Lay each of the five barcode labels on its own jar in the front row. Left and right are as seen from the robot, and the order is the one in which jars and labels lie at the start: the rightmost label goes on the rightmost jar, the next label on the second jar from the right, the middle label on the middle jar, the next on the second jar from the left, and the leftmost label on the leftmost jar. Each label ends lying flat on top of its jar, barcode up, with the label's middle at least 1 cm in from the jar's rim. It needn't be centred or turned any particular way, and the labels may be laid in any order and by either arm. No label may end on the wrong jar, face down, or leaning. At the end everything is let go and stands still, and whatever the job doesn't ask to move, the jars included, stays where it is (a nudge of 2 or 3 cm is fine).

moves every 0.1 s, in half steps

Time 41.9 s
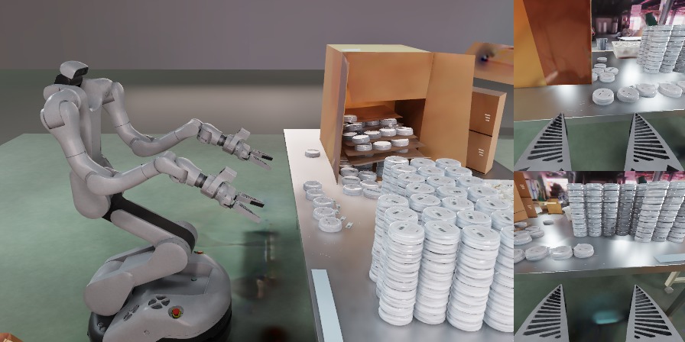C520 R501681629587548491490500400119e348654655 L514673749590543494492502400119e358653771 E500527

R484500505493486507460 L484502497508512505460 E501500
R469498509485474513460 L468502497517526513460
R452496504481470518460 L452500506521530514460
R446492506481470518470 L445496509521528514469
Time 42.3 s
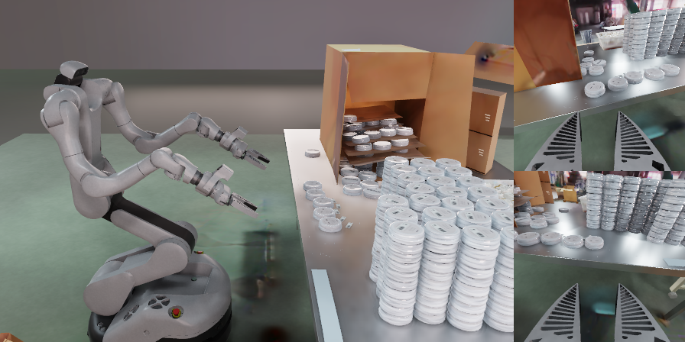C520 R494681632583555502508491401057e347654642 L506673747584552483474511404057e360649783 E500527

R444490507481470516479 L440498505523528514478
R442492507481470516500 L440498507523530514500
R442492505481468518500 L441496509521530514500
R442490505481468518500 L443494511521528512500
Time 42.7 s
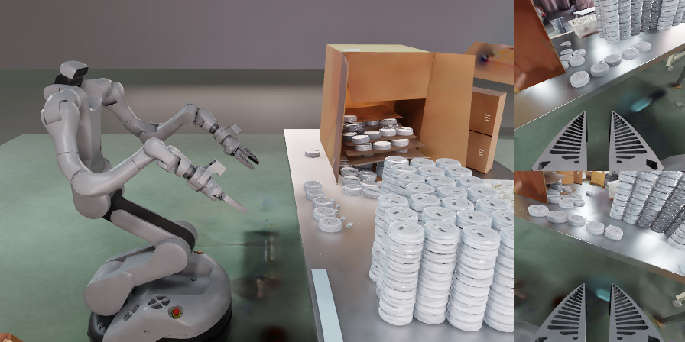C520 R483681635575565512530483406043e346652626 L495674746574562475454519413043e361641797 E500527

R444488501481470516500 L443494509523528512500
R444488503481470516500 L442496507523530514500
R444488503481470516500 L445494509523530512500
R446486502481470516500 L447490510521528512500
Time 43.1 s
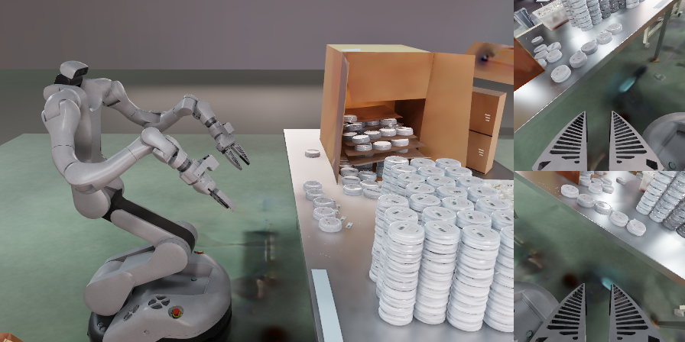C520 R469680639561576520556476420043e347641608 L480675745559574469432526431043e364625811 E500527

R446486502481470516500 L445490509521528512500
R448482500481470514500 L447488508521530512500
R450480504481470512500 L446488506521530512500
R450480506481470514500 L450482508521528510500
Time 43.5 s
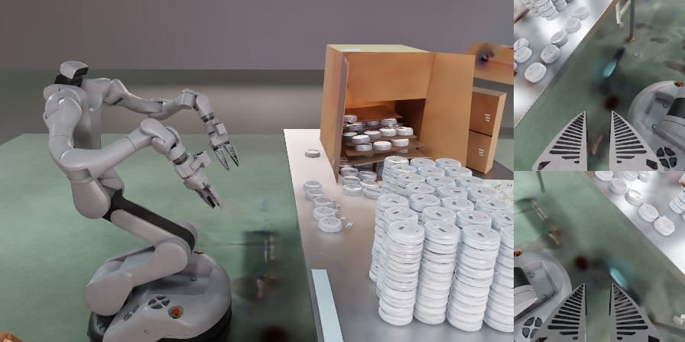C520 R456680641546586522575476438043e348629596 L467676744543585470416526452043e367609817 E500527

R452476508483468513500e519424456 L450482504521530510500
R458470503483468511500 L452482504521530510500
R458470503483470511500 L458478505521530508500
R460470505481470510500 L456478504521530508500e520422502
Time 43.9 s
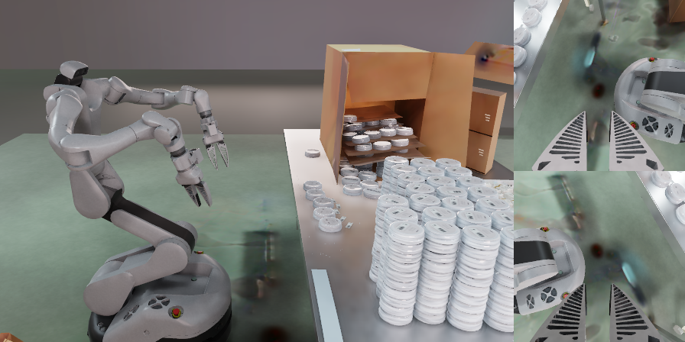C520 R445679643532593520588479457043e351617590 L455676744529592474406522473043e371597819 E500527

R459472509483468509500 L454478502519530509500e522424498
R459472511483468511500e525434488 L462468501519528507500
R457476510483468513500e527432492 L458476497519530509500
R465462513485468509500 L453480492519532510500
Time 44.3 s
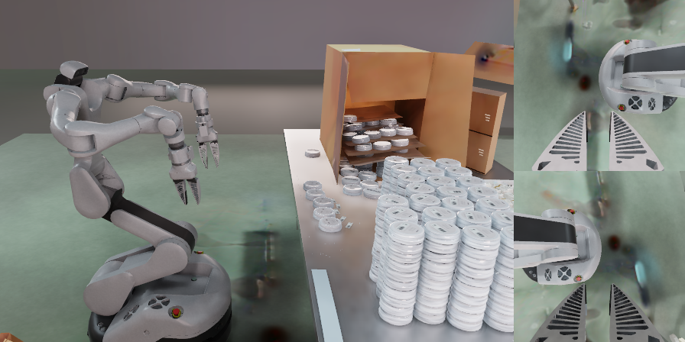C520 R432677645515598513598488483043e356605588 L441676744513598484401513500043e376584816 E500527

R469470513485470507500 L455484494517528509500e526426478
R467480513487474509500 L473472492514524505500
R479474512490480505500 L487470493512520501500
R497476508494488500500 L493480493506512500500
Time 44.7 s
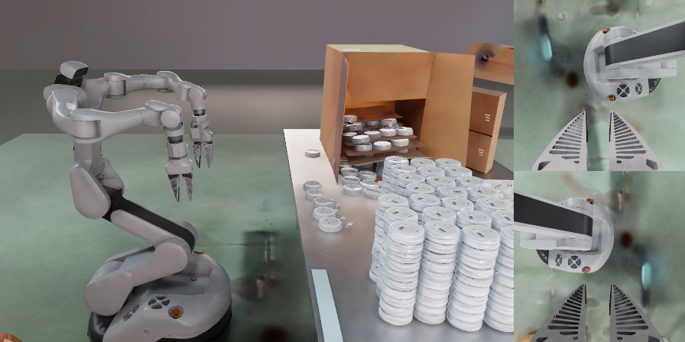C520 R425675647507600506600493500043e360596589 L433674744506600493402507517043e380573812 E500527

R493484509496490502500e514462503 L492486495504508502500
R485492507496488504500e512464503 L482496497504510506500e509466485
R497484506496490502500 L488492495504510504500
R495488506496492502500 L498486496504508500500
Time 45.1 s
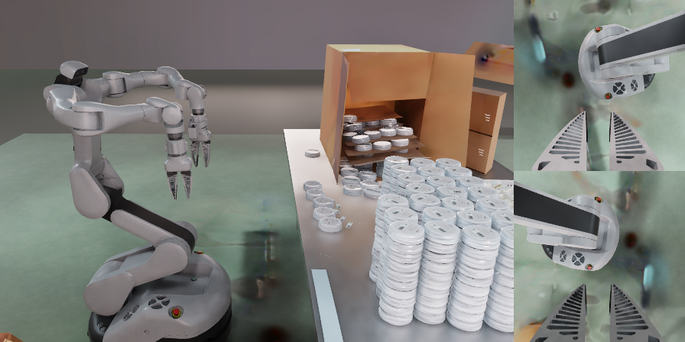C520 R422674648503600504600497506043e362590589 L430674743502600496403503523043e381568810 E500527

R488496505496492502500 L490496497504508502500
R490498503496492502500e508466503 L490498499504508502500e507468485
R490496503496492502500e510460505 L492496499504506502500e507464483
R502482506496492500500 L502484496504506500500
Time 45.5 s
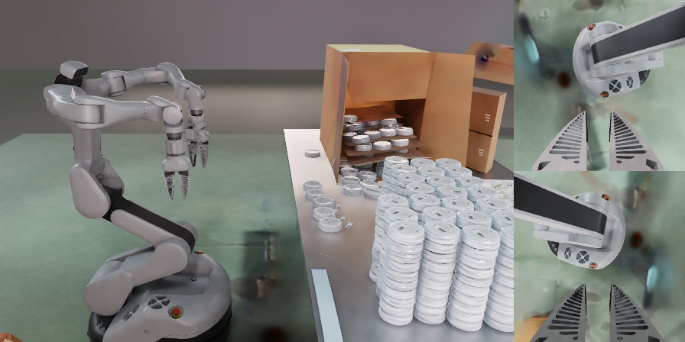C520 R419675648500600501599500511043e363586590 L427674743500600499404500527043e382564808 E500527

R502490504 L500492496
hold
Re500486500 Le500486496
Re500486500 Le500486496
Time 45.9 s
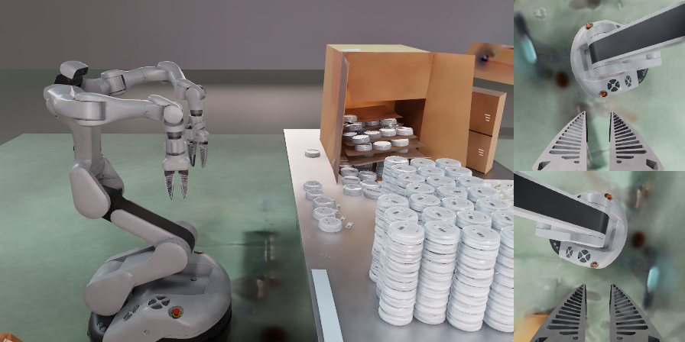C520 R419674649500600500599500513043e364584590 L427674743499600500404499528043e383562807 E500527

R506494503 L506494498
hold
L498504500
hold
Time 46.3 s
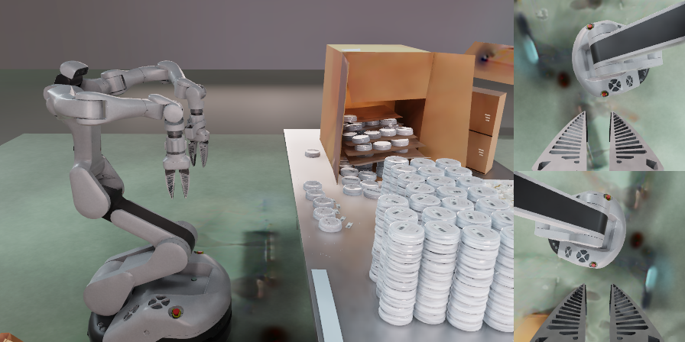C520 R419673649500600500599500513043e365583590 L427673743500600500404500528043e383561807 E500527

B505500501
B510499501
B515498501
B519498502
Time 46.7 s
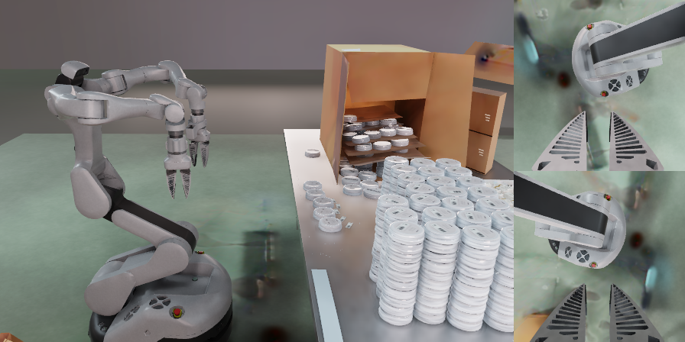C520 R420673649500600500599500513043e366583590 L428673743500600500404500528043e384561806 E500527

B520497502
B521497503
B521497503
B521497503
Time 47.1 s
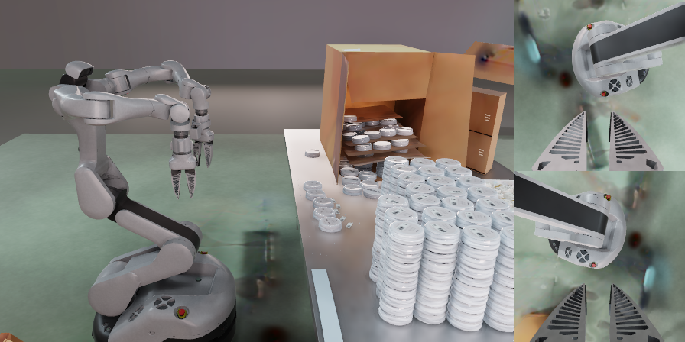C520 R426673648500600500599500513043e372583589 L433673742500600500404500528043e389561806 E500527

B521496502
B522496502
B522496502
B522496503
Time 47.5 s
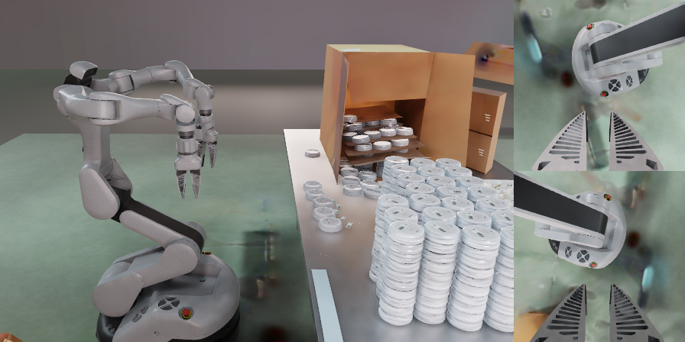C520 R430673648500600500599500514043e376583589 L437673741500600500404500528043e393561805 E500527

B522497503
B521497503
B521497503
B521496502
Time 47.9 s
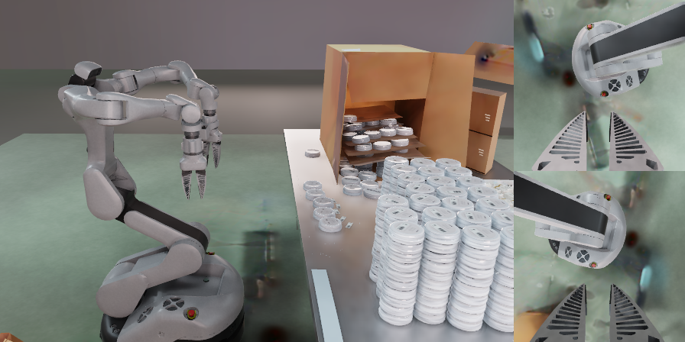C520 R436673647500600500599500514043e382583588 L443673741500600500404500527043e398561804 E500527

B521496502
B521496502
B521496503
B521496503
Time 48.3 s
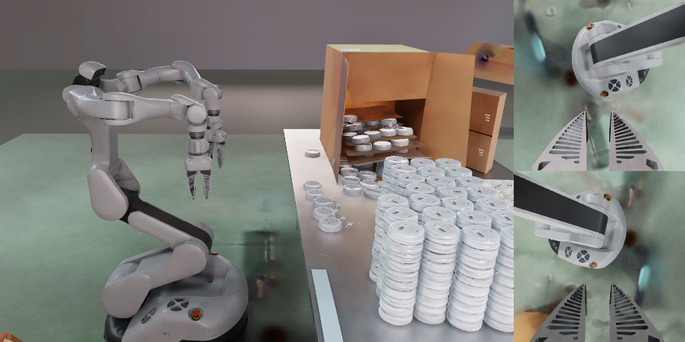C520 R441673646500600500599500515043e388583587 L447673740500600500404500527043e402561803 E500527

B521496503
B522496503
B522497502
B522497502
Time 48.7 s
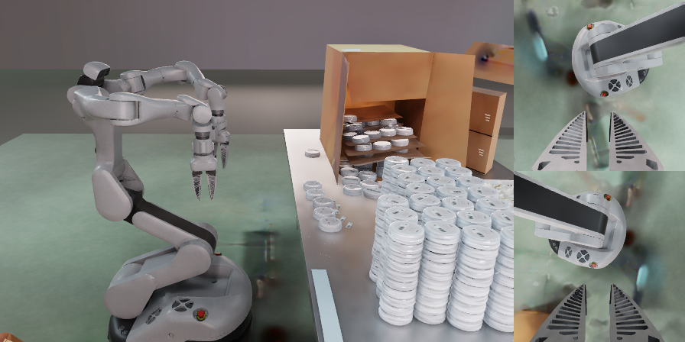C520 R446673645500600500599500515043e393583586 L452673739500600500404500526043e406561802 E500527

B521497502
B521496503
B521496503
B521496503
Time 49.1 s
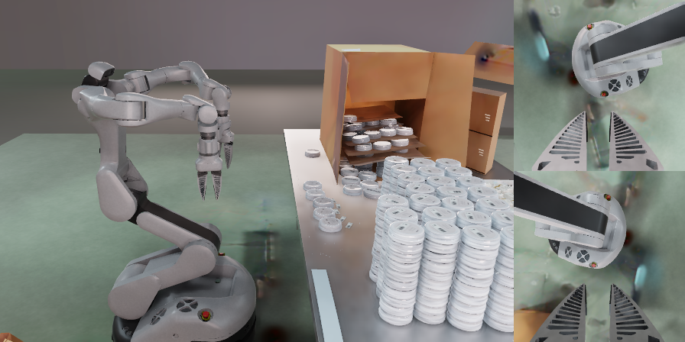C520 R451673645500600500599500516043e398583585 L457673739500600500403500526043e411561801 E500527

B521496502
B522496502
B522496502
B522497503
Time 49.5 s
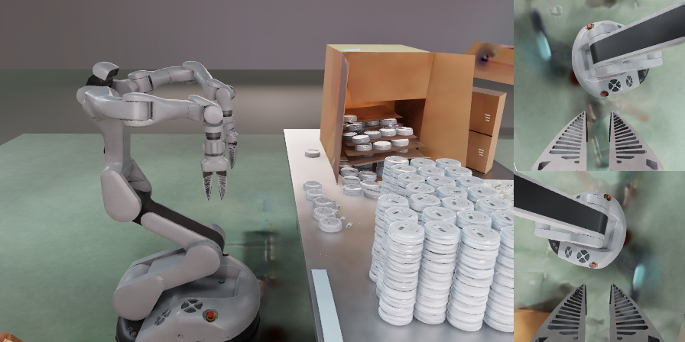C520 R456673644500600500599500516043e404583584 L462673738500600500403500525043e415561800 E500527

B521497503
B521497503
B521496503
B521496502
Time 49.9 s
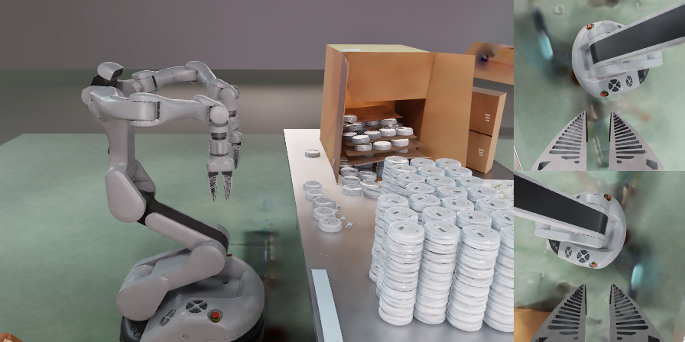C520 R461673644500600500599500516043e409583583 L466673737500600500403500525043e419561800 E500527

B521496502
B521496503
B521496503
B521496503
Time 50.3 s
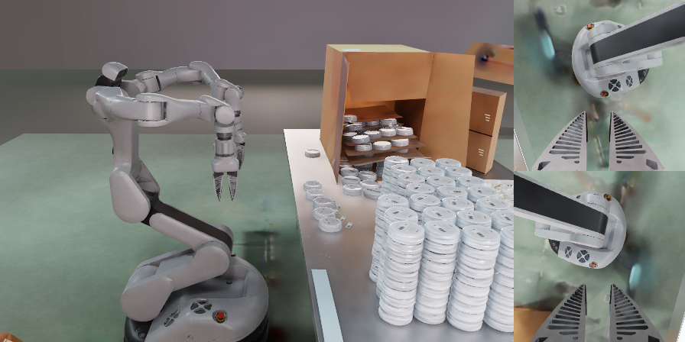C520 R467673643500600500599500517043e415583582 L471673737500600500403500525043e424561799 E500527

B522497502
B522497502
B522497502
B521496503
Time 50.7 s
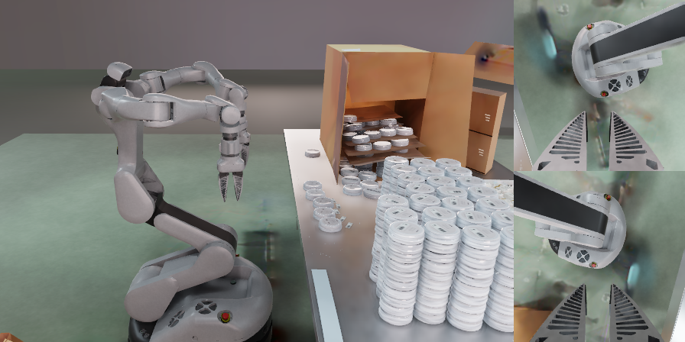C520 R472673642500600500598500517043e420583581 L476673736500600500403500524043e429561798 E500527

B521496503
B521496503
B521496502
B521496502
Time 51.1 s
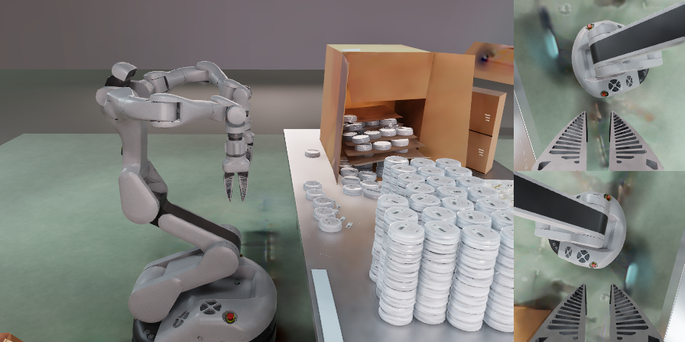C520 R476673642500600500598500518043e425583581 L480673736500600500403500524043e433561797 E500527

B521496503
B521497503
B522497503
B522497502
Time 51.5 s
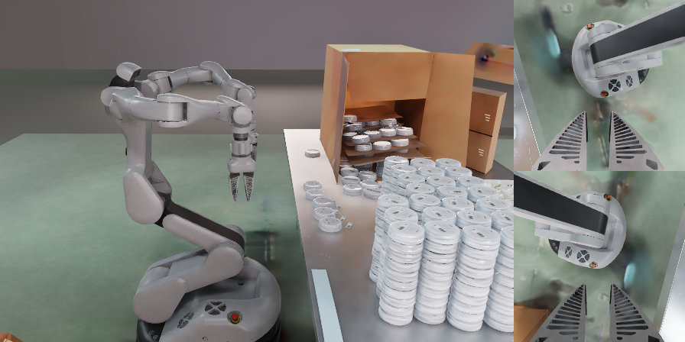C520 R482673641500600500598500518043e431583580 L485673735500600500403500523043e438561796 E500527

B522496502
B521496502
B521496503
B521496503
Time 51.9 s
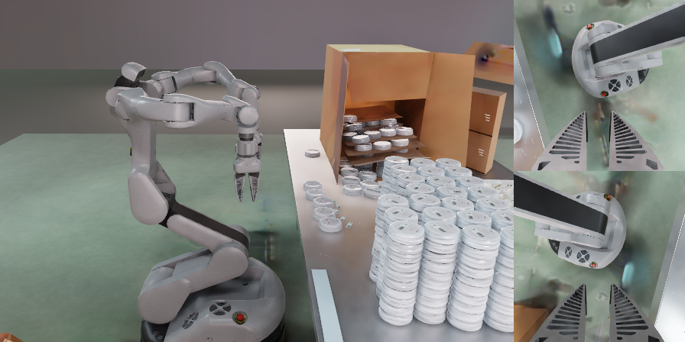C520 R487673641500600500598500519043e436583579 L490673735500600500403500523043e442561796 E500527

B521496503
B521496502
B521496502
B521497502
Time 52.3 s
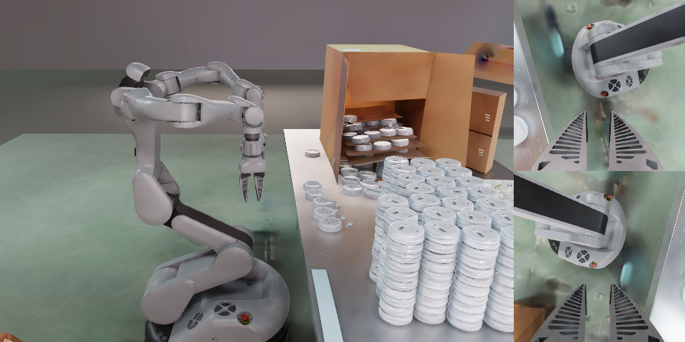C520 R492673640500600500598500519043e441583578 L494673734500600500403500522043e446561795 E500527

B521497503
B522497503
B522496503
B522496503
